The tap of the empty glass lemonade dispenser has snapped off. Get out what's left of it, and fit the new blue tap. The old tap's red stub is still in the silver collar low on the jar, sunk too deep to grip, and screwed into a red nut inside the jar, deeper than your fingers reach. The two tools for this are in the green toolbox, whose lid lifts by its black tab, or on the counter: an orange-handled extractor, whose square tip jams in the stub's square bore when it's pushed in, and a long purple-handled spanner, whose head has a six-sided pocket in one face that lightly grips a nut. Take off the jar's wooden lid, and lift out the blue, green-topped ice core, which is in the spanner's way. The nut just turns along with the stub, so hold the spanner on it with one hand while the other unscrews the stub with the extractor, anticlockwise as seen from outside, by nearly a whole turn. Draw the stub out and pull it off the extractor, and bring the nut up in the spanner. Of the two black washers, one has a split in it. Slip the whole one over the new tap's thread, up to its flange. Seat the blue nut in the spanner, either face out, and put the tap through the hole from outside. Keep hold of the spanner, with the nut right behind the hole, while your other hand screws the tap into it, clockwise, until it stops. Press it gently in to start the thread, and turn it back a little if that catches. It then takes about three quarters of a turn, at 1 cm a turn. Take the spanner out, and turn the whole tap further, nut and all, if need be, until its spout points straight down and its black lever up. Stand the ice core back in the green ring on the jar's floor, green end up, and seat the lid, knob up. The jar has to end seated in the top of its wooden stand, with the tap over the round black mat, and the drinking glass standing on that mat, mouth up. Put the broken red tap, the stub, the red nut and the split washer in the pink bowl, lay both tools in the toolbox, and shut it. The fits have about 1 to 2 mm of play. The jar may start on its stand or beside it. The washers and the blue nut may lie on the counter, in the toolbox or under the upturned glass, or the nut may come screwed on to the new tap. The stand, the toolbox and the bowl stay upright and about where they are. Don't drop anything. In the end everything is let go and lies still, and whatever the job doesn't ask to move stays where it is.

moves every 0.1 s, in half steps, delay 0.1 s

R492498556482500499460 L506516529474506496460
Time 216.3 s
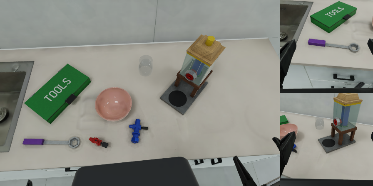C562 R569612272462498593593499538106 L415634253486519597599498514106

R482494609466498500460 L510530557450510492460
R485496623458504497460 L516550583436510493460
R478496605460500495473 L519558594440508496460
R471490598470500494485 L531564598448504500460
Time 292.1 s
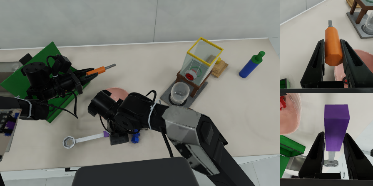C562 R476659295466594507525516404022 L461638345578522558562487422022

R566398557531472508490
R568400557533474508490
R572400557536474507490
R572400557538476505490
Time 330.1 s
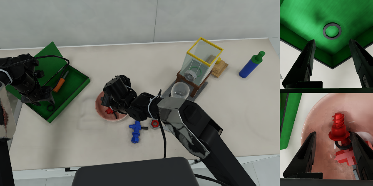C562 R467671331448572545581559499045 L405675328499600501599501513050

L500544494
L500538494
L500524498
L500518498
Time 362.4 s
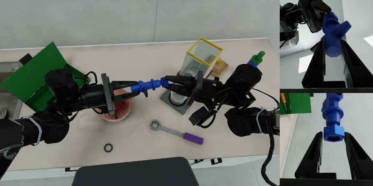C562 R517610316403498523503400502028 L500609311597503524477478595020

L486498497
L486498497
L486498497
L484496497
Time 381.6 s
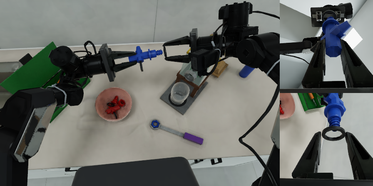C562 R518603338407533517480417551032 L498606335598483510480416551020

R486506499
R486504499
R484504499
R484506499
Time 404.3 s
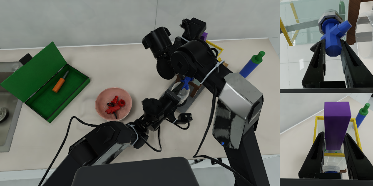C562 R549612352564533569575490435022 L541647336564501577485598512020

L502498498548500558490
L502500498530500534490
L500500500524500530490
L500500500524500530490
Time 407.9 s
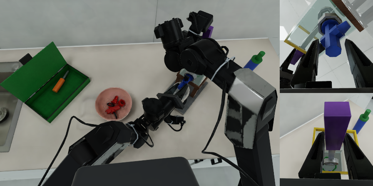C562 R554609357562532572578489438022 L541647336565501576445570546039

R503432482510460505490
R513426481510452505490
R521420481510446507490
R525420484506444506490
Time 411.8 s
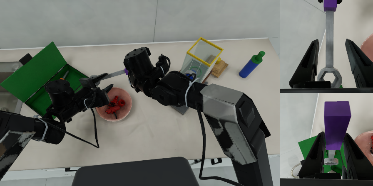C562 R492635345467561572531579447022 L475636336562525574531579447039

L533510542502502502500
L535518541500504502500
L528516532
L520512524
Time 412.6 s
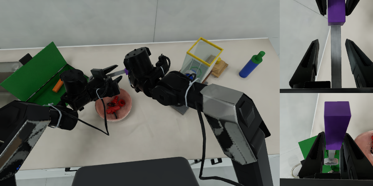C562 R492635345467561572531579447022 L482638345563524573530580448025

L502506502498500502475
L500504502500500500487
L500504502500500500487
L498504502500500500487
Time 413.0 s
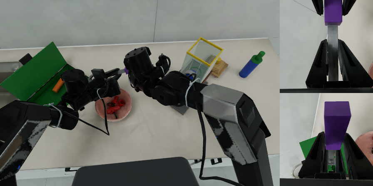C562 R492635345468561573530579447022 L483639345564525573529580447014

L498504502
L498504502
L500504500
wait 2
R500500500498500500518
R500500500498500500518
R500500500500500500514
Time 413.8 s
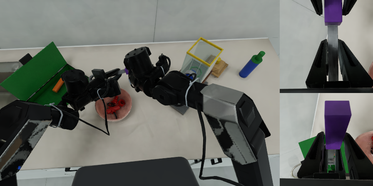C562 R492635345467562572531579447037 L483640345564525573529580447014

L500492500
L500492500
L500492500
L500492500
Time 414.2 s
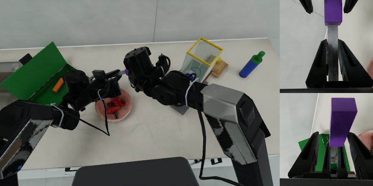C562 R492635345467562572531579447038 L483641345564526573529580447014

R507492486500500498500 L500494500
R514484471 L500496500
R531468462500498494500 L456498501482490495490
R547456461505496492500 L414498500463480489490
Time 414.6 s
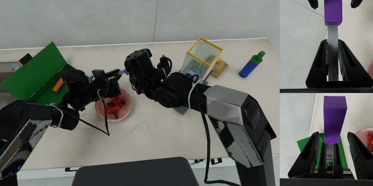C562 R494633341468562571533578447038 L482641344563528572531576443014

R574448469507494486506 L385504504457474489490
R594450473509494483506 L385514506459474489490
R610452480512494479500 L389536504457476491490
R619458485514494477500 L390546502455476491490
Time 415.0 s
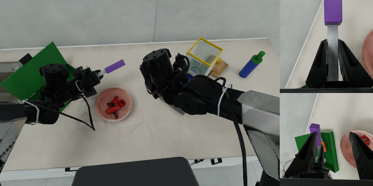C562 R507625335471562573544576453043 L463642345555543572545557431014

R621462489514492475500 L392548502457476489490
R625466491514492475500 L392550502457476489490
R627470497514494475500 L392558502455476491490
R628476499514494475500 L394564500455476491490
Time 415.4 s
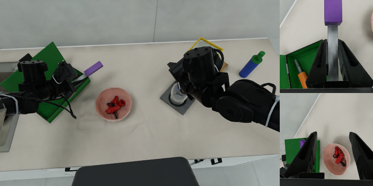C562 R533618333477560577563569465043 L440652345547563562562527426014

R626484505514494473500 L404566501459478489490
R628490507516494473500 L412568502463480491490
R627498513516494473500 L432574501472484494490
R631504516514496471500 L448578500478488494490
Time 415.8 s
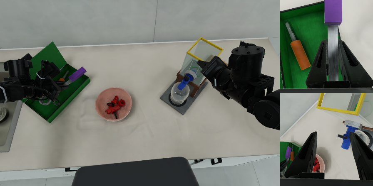C562 R556616335481555581579558479043 L423664345543574552572507431014

R629512521514496471500 L474574496486494495490
R627518525514496473500 L486570495492496497490
R624530529512496473500 L498552494
R622538535512496471500 L498538494
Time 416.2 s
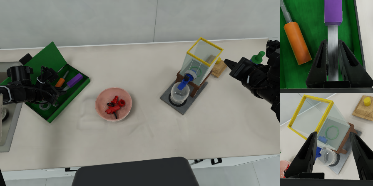C562 R578618339486548586590543491043 L420676345543576549574501433014

R620550539510496473500 L498524496
R615554540510496475500 L498516498
R613558544510496475500 L500512498498500498514
R609562546510496475500 L500510498498500498513
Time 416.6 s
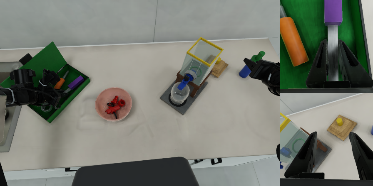C562 R597624347489543590596526499043 L420678345543576549574501433014

R607566550510494475500 L498508496498500500511
R604566554510494477500 L498510496
R600566555510494477500 L498508496
R594568557510494477500 L498508496
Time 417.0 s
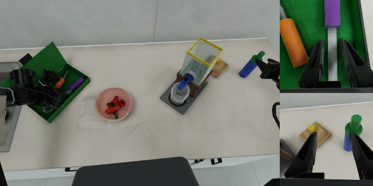C562 R618636358490536593600506508043 L420679345543575549574501433025

R560546534505498488500 L498506496
R527524512 L498504498
R506500500
R502492502
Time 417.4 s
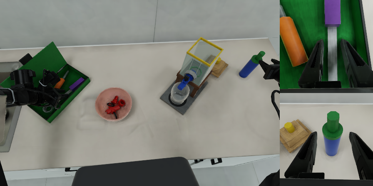C562 R625643362491535593600501509043 L420679345543576549574501433025

R502496500
hold
hold
hold
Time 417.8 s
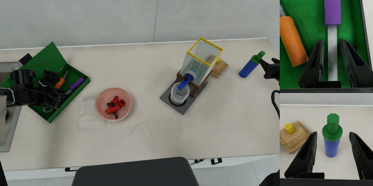C562 R625642362491535593600500509043 L419679345543576549574501433025

hold
R499508516 L493484491
R496514530502504500500 L485468483
R495522544 L479442486502496500500
R486530549 L478418496504494500500
R491522541 L478400504506488500500
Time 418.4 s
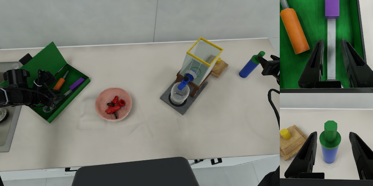C562 R625644369493533594600499507043 L416672341542577548576499435025

R494518530 L475390514508484501500
R495514518 L474384524508478501500
R495512512 L472382532508472501500
R495510508498500502460 L465382538510466501481
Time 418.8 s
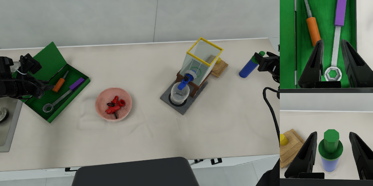C562 R625645373493533594600499508043 L411652345535575556585500447025

R496506504498502502460 L461384541512462501481
R496506502500500500471 L456394547512458499490
R494506502498500500481 L456402553510454499500
R496506502498500502481 L450424559512448499500
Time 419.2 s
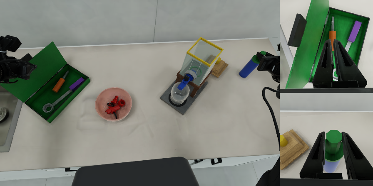C562 R625645373494533594600499507020 L402632353515572568597501477003

R496506502500500502481 L450450561510446499500
R496506500 L454496555508450499500
R496506500 L462528553510456499500
R498506500 L484530531504478498500
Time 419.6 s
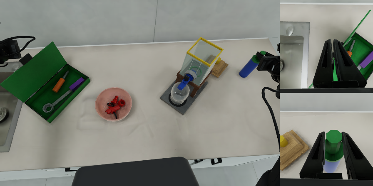C562 R625645374494532594600499507020 L391627363491567574599500512003

R500504500 L501516512
L508498505
L508486503
L508488503
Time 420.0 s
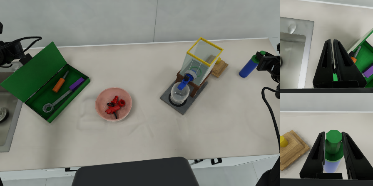C562 R624645374494532594600499507020 L389631365487568572598500518003

L506492500
L504496502
hold
hold
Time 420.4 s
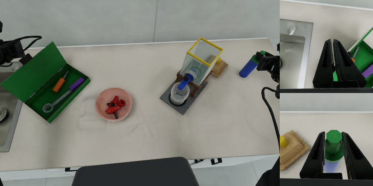C562 R624645374494532595600500507020 L390630365487567573598500518003

hold
hold
R500482498 L500516498
R502462498500500498490 L502530496
R499436488 L505536492
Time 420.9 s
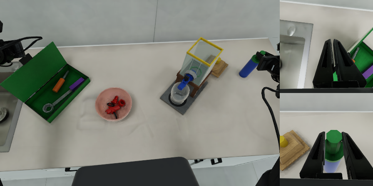C562 R624645374494533594600500507020 L390631366487566574598500518003

R495416480 L507530492500500502500
R488388467508498495490 L509516493
R485368457511500493490 L513508489504498502500
R472360450510500495490 L521504483506500500500
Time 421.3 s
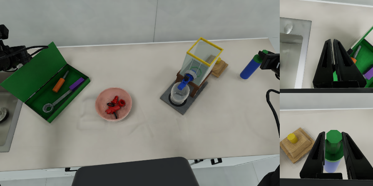C562 R621637368492538592600503507020 L391636365486565575598501518003

R458360449512500495490 L530504478506500500500
R445360456512500495490 L540508469506500500500
R433362461512498495490 L551510464506500500500
R422364466512496495490 L561516454508502501500
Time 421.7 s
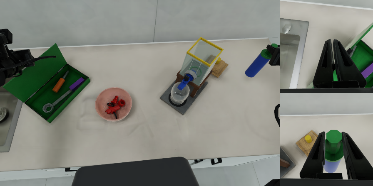C562 R614619359493539592600503506020 L397635361485560579598501519003

R418364466513498493490 L566520453508502501500
R414370468512498495490 L568532449506502500500
R410372469514496497490 L566536451506502500500
R408376473514496497490 L564544450504502500500
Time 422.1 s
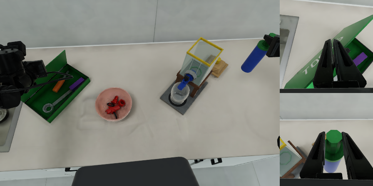C562 R596600353493539592600501507020 L410638352485553583598500518003

R406378475512496497490 L559550454504500500500
R403384479512496499490 L553560458
R401388483512496499490 L549566459
R398404493512496499490 L545572463500502502500
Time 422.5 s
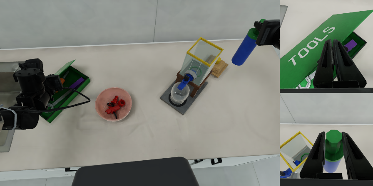C562 R581586350494539592600500507020 L420646345484550585598499518003

R400418503512496501490 L540580467
R412454520510496503490 L532582470
R427484535508496503490 L526578476
R455530539506500502490 L517568481
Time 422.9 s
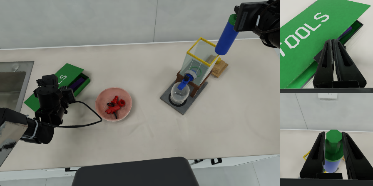C562 R561578353492537592600498509020 L427661339485549586598500517003

R473554536506500502490 L513564485
R493570520 L507552488
R502566506508500501490 L505546492
R508562497510502501490 L502528494
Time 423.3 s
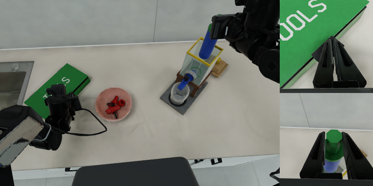C562 R557594359492538592600499510020 L429669338485550585599500517003

R511558493510502503490 L500514496
R510552495508502501490 L500506496
R510548495506502500490 L500506496
R504528496510502503490 L498508498
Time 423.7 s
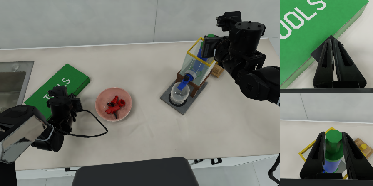C562 R557610359492538592600499510020 L430671338485550586599500517003

R502518494510502503490 L498506498
R502494498510502503490 L498506498
R504478500508500503490 L498506498
R504476500506500500490 L498506498
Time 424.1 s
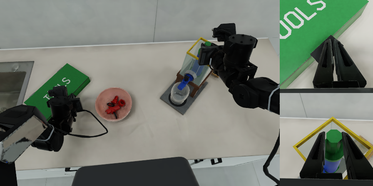C562 R557617358492537593600499509020 L430671338485549586598500517003

R506478500506502500490 L498506498
R506478500506502502490 L498506498
R504478500506500502490 L500506498
R504478500506500500490 L500504498
R502480500506502500490 L498504498
R502484500 L500504498
R502490502 L500504498
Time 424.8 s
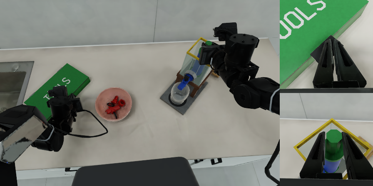C562 R557615358492535593600499509020 L430671338485549586598500517003

R500494502 L500504498
L500504498
L500504498
L500504498
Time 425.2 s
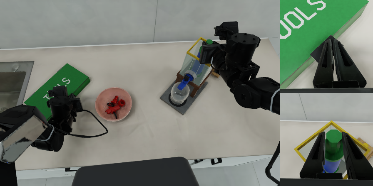C562 R557614358492534594600499509020 L430671338485549586598500517003

L500504498
R500506498502498500490 L500504498
R500512496
R500524494 L500504498
R502528498
R500524500 L500504498
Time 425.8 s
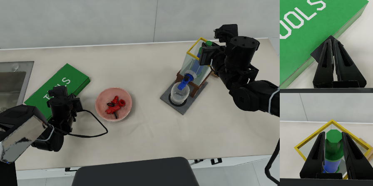C562 R557616358491532594600500509020 L430671338485549586598500517003

R502526502 L498504498
R502518500 L500504498
R502512500 L500504498
R502508500 L500504498
